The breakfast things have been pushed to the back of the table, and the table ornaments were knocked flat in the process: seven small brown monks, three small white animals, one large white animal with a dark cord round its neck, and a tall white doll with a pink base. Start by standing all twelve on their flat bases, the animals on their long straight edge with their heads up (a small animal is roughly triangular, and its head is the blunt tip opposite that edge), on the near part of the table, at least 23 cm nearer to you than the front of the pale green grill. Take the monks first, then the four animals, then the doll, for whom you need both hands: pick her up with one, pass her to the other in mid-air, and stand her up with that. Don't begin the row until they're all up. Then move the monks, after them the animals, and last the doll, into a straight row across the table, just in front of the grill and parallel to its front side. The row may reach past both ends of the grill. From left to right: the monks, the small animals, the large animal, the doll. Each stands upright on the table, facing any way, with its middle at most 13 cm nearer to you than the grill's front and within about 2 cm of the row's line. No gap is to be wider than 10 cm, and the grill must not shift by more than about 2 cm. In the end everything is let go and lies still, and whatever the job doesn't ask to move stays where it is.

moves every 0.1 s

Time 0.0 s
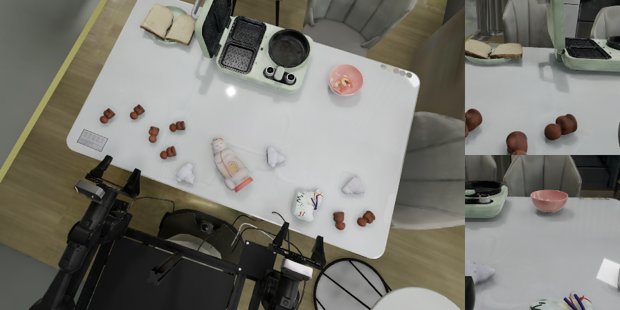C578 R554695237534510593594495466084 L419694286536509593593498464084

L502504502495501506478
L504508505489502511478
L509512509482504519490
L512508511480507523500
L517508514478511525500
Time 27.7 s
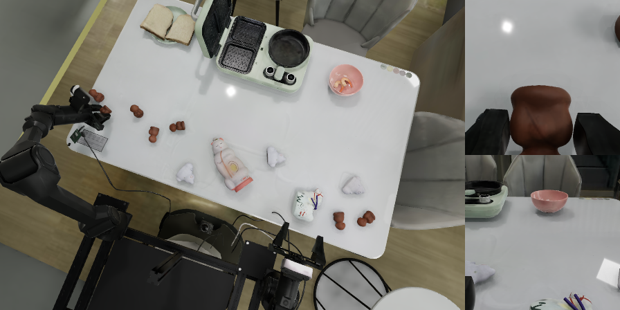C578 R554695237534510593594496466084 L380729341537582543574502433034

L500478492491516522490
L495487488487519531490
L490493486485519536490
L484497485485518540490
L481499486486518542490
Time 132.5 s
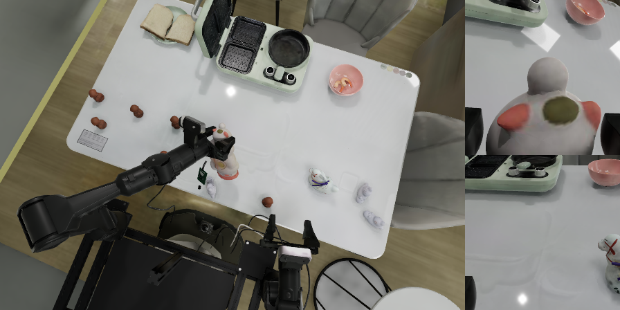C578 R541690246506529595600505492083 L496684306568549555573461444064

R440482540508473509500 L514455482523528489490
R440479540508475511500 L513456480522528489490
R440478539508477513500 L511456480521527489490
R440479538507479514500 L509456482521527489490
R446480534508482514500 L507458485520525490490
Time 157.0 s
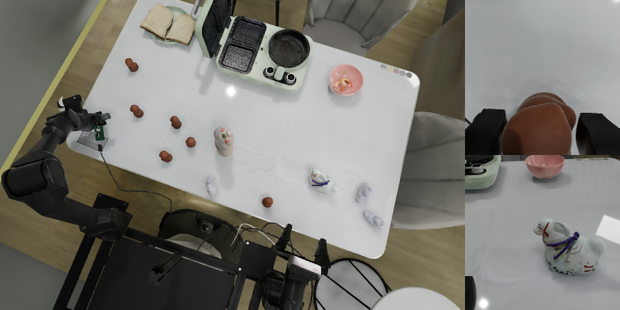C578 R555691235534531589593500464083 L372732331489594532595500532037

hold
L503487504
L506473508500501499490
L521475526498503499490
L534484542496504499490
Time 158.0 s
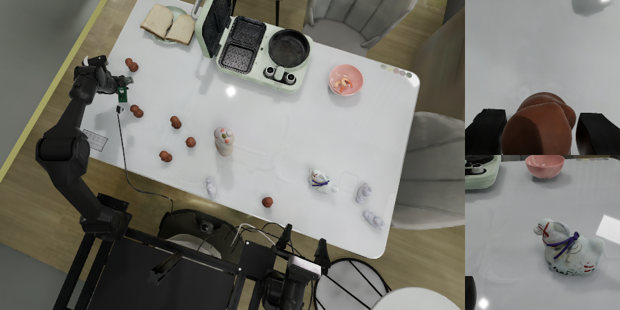C578 R555691235534531589593500464083 L396722364490595531596501528037

L549486559506494503490
L545486554509493502490
L541487549511492502490
L530496537510493501490
L520503528510495501490
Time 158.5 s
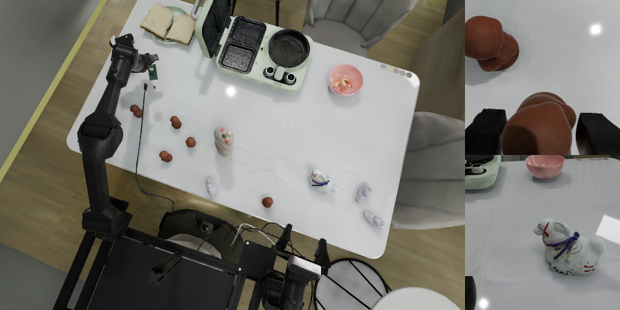C578 R555691235534531589593500464083 L415724385486591539593499536037

L509509515506498501490
L501510508504499502490
L497504506504500502490
L497500505504501502490
L498495505504501501520
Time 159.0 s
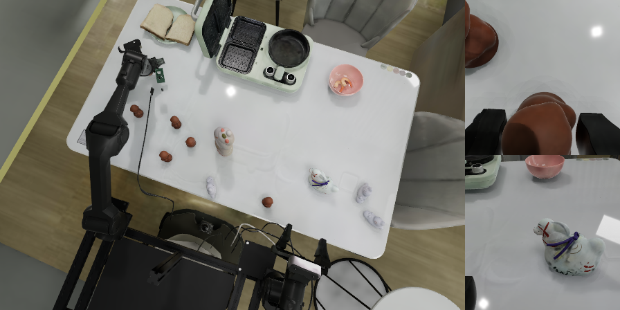C578 R555691235534531589593500464083 L416733386485591539592499538038

L498491504504501501520
L498488504504501501516
L498487503504501502500
L498485503504500502500
L498485503503500502500
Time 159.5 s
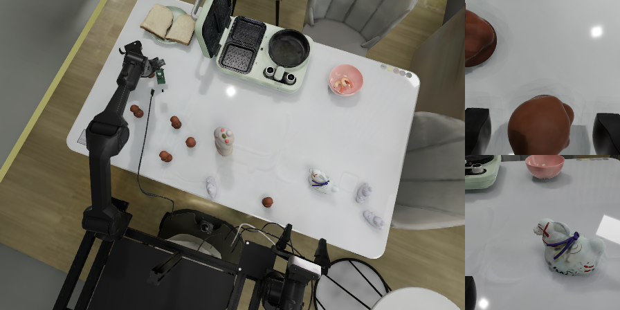C578 R555691235534531589593500464083 L416734386485591540592499538055

L498484504504501501500
L498485503503501501500
L499488502
L500494501
L500497501
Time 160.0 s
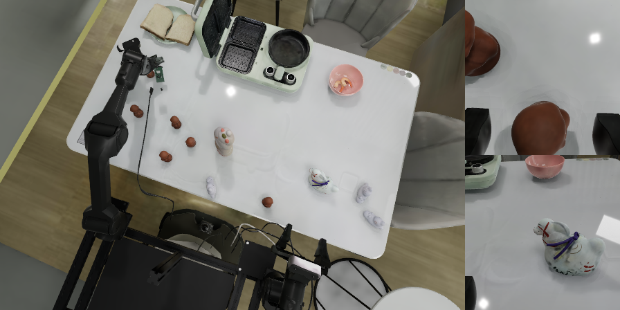C578 R555691235534531589593500464083 L416730387484589542592499538055

hold
hold
L502489494
L505479488
L506465479498499500507
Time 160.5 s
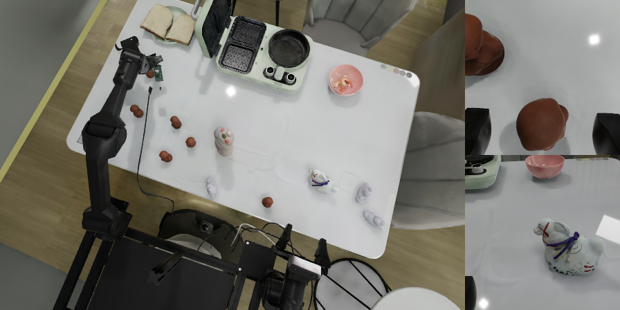C578 R555691235534531589593500464083 L416725386484589543593499538057

L507457473498499500507
L503468458495497499500
L498484445493494499500
L490507435491491498500
L487521431491490498500
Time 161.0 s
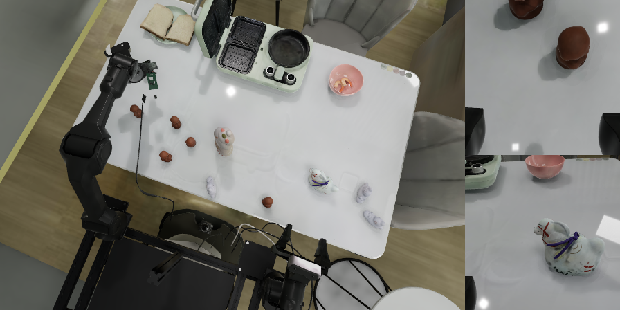C578 R555691235534531589593500464083 L415713366482592536590501543062

L486526433493490497500
L486527435494490497500
L489522447496492497500
L491520456497493497500
L494516473497495498500
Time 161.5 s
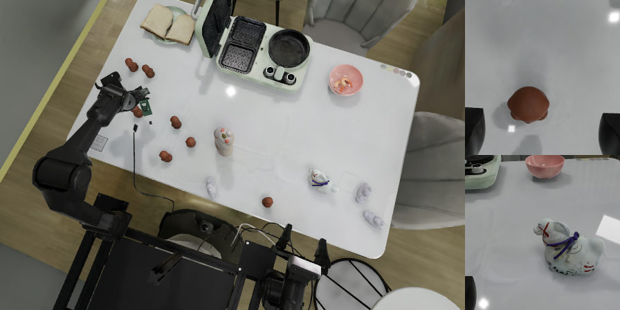C578 R555691235534531589593500464083 L411717344483593532586499551062

L497515486496497499500
L498515494496498500500
L498516495496498500500
L499517495495498500500
L498517495495498501500
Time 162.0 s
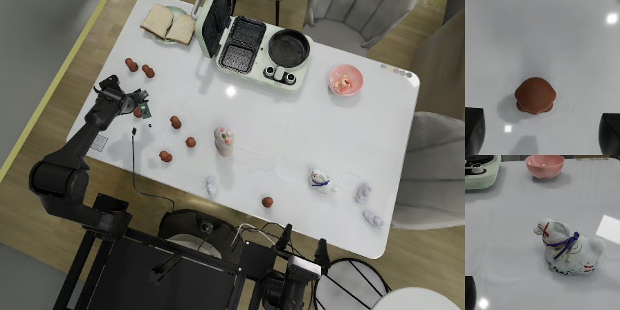C578 R555691235534531589593500464083 L411717341483593532585497552062

L499515496495498501500
L499513496496499501500
L499508497
L499504498
hold
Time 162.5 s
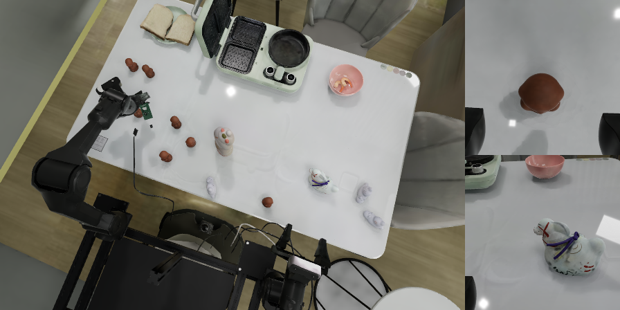C578 R555691235534531589593500464083 L410720341482594529584499554062

hold
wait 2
L498509502500499500500
L497518504
L496526507
L496530510
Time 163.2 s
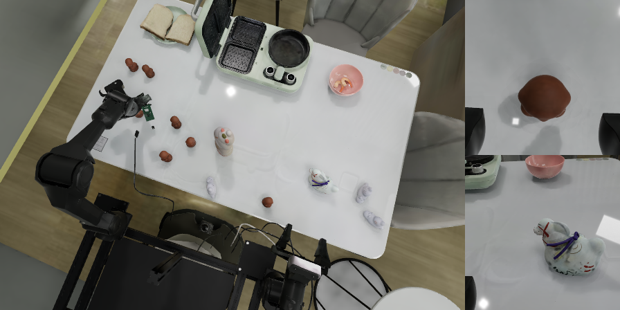C578 R555691235534531589593500464083 L410727341481594527584501554062

L496527510
L496524510
L496518508
L497514507
L498507505502499499460
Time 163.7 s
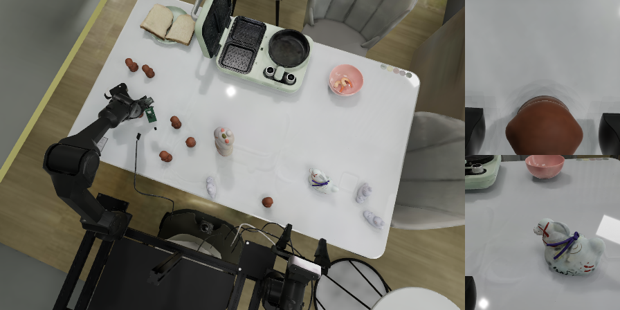C578 R555691235534531589593500464083 L409736343481594527584501554055

L499502504501499499460
L499499503501499499460
L499498503501499499466
L499498503501499499466
L499498503501499499466
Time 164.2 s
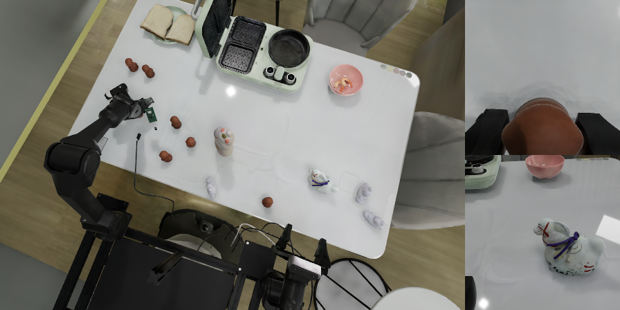C578 R555691235534531589593500464083 L408737344481594527584501554034

L500489503502500499490
L501481503
L501482502
L501485501
L501490501
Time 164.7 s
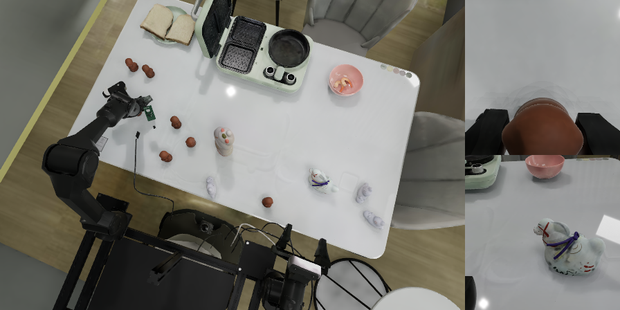C578 R555691235534531589593500464083 L408734344481594528584501554034

L501492501
L502493501
L502493501
L501494501
L501495501
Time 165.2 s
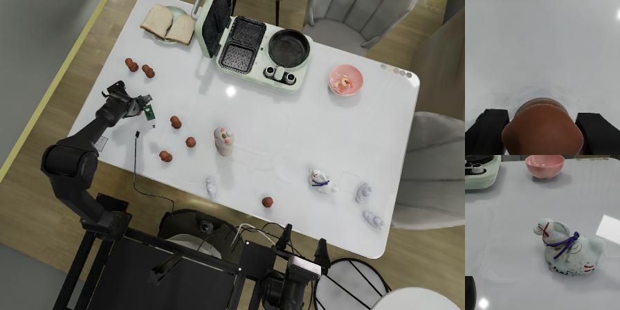C578 R555691235534531589593500464083 L408733344482594528584500554034

L501498500
hold
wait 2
L504486505500502500490
L507472509500503501490
L520472528500506502490
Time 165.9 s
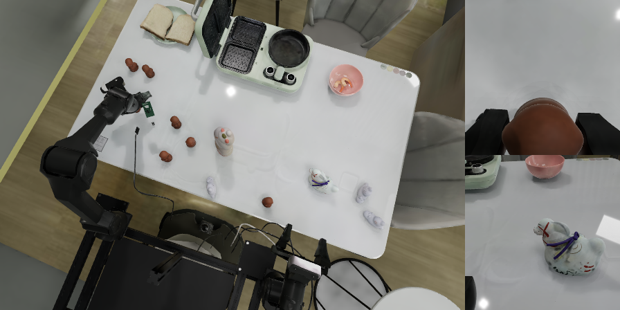C578 R555691235534531589593500464083 L409727347482594529585500553034

L531480545500507503490
L543488558502509503490
L549492561503510503490
L547493557505509502490
L544491553507508501490
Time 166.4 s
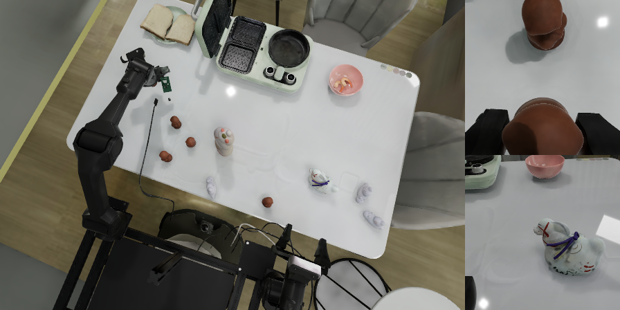C578 R555691235534531589593500464083 L426722372483592536590500543034

L533500541508506501490
L525507531508504500490
L514515517505502500490
L506516509504501500490
L503509507504500500490
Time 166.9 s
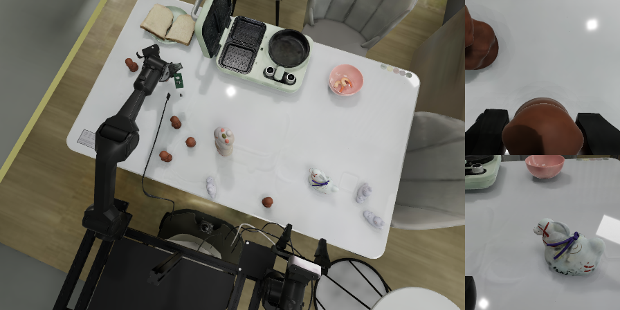C578 R555691235534531589593500464083 L434730380485591538592499539034

L502504507505500500490
L501499506505501500523
L502495505504501501523
L502492505504501501518
L502489505504501501500
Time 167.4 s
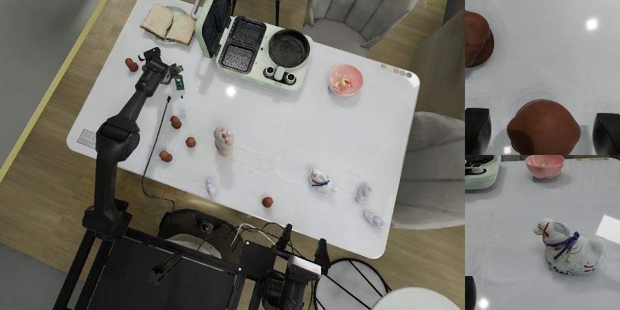C578 R555691235534531589593500464083 L434734380485591538592499539055

L502490505504500501500
L502490505504500500500
L502490505504501500500
L501491504504501500500
L501492504503501500500
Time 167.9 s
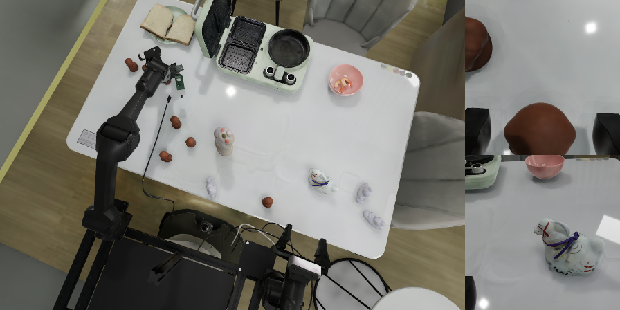C578 R555691235534531589593500464083 L434734381485590540592498539055

L501493502
L501496501
L500497501
L500498501
hold
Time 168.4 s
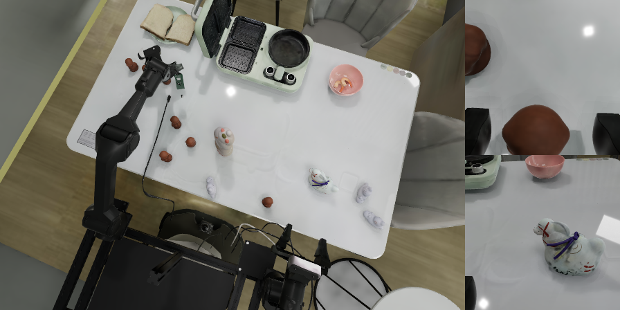C578 R555691235534531589593500464083 L434732381485590541592498539055

hold
L502487494
L504475487499500501500
L507460476498500501507
L509452467497500501507
L513469449494502501500
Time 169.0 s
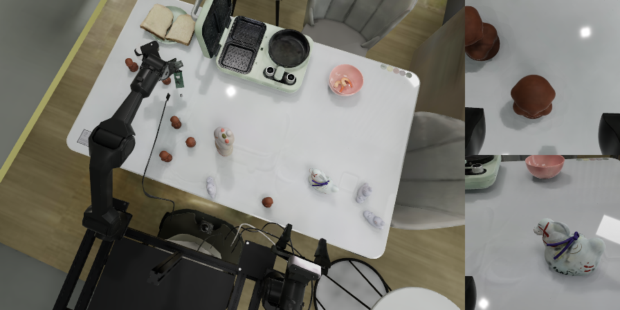C578 R555691235534531589593500464083 L437720376485589542593497538061

L516489436492504501500
L517511425490506501500
L518522423490508501500
L516524424492510500500
L515524426494510499500
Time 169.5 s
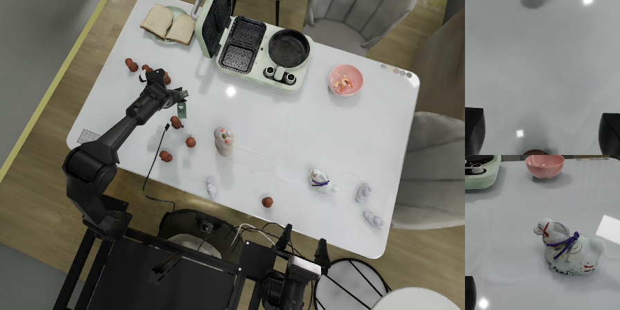C578 R555691235534531589593500464083 L444716347489593535596501528062

L512520437495509499500
L509518447496507499500
L504515469496504500500
L501515484496501501500
L498515494496500502500
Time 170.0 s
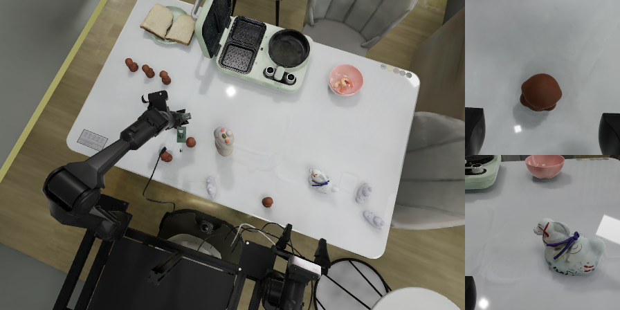C578 R555691235534531589593500464083 L448716329496593536598497519062

L498517495496499503500
L498517495495499503500
L497517495495499503500
L497516496496500503500
L497513496496500502500
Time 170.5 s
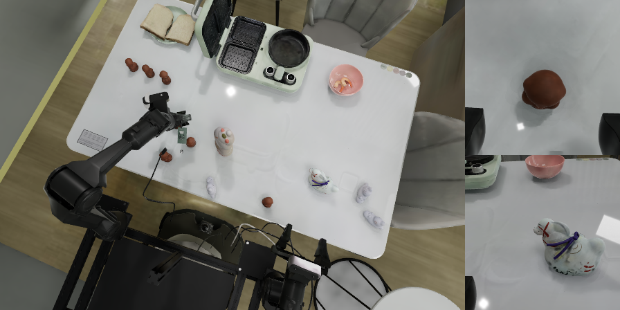C578 R555691235534531589593500464083 L447718328495594535598498519062

L498508497
L500503499
hold
hold
hold
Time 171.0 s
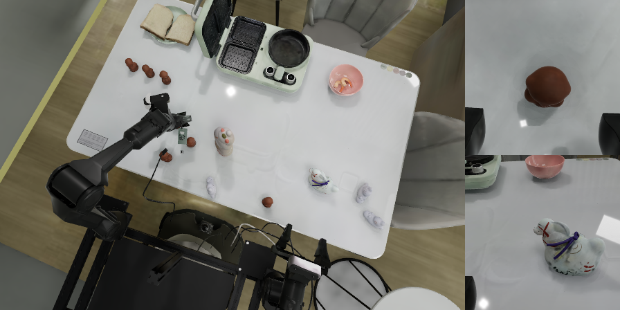C578 R555691235534531589593500464083 L447720328494594533598500519062

hold
hold
hold
L501506506
L502513512501499500500
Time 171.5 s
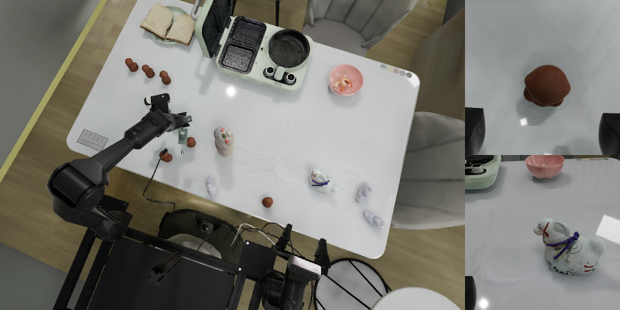C578 R555691235534531589593500464083 L447722328494594532598500519062

L502522515
L502526517
L500526515
L498525512
L498520508
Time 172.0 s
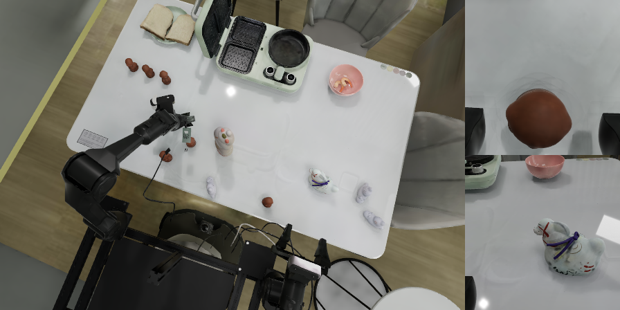C578 R555691235534531589593500464083 L448733332494595532598500519062

L497516507
L498508505501499499460
L498502504501499499460
L499499503501500500460
L500498503501500500466
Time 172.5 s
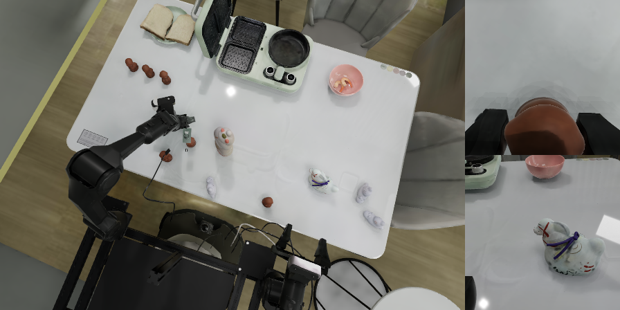C578 R555691235534531589593500464083 L447737333494595532598500519035

L500498503501500499466
L500498503501500499466
L500489503
L501481502501501500490
L502482501
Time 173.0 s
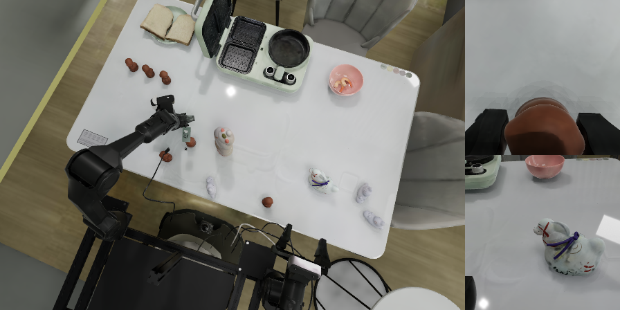C578 R555691235534531589593500464083 L447735334494594532598500519035

L502486500
L501491499
L501493498
L502493499
L502493499
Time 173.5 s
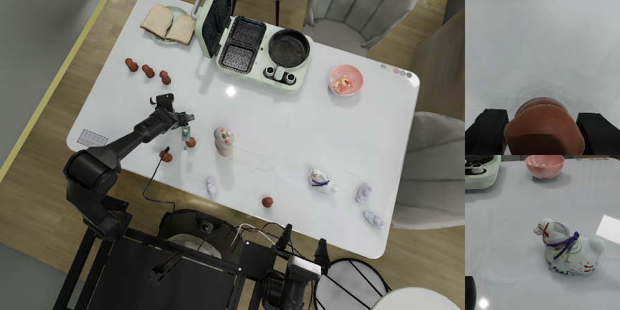C578 R555691235534531589593500464083 L447733334494594533598500518035

L501495499
L501496499
L501498500
hold
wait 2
L501487505501499500490
